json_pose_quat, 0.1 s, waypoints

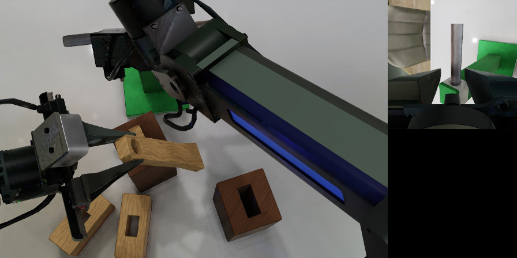R 542 -19 205, 65 -2 -76, -76 4 -65, 35. L 364 60 260, 12 -96 -27, 99 13 -1, 30. Camera 216 11 802, 28 -5 -96, -18 -98 0
{"right": {"position": [0.542, -0.019, 0.205], "rotation": [0.240, -0.648, 0.680, -0.247], "gripper": 0.035}, "left": {"position": [0.364, 0.060, 0.260], "rotation": [0.451, 0.524, 0.600, -0.403], "gripper": 0.030}}

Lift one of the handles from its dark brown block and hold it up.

{"right": {"position": [0.532, -0.021, 0.210], "rotation": [0.234, -0.650, 0.680, -0.246], "gripper": 0.038}, "left": {"position": [0.364, 0.060, 0.261], "rotation": [0.450, 0.524, 0.602, -0.400], "gripper": 0.000}}
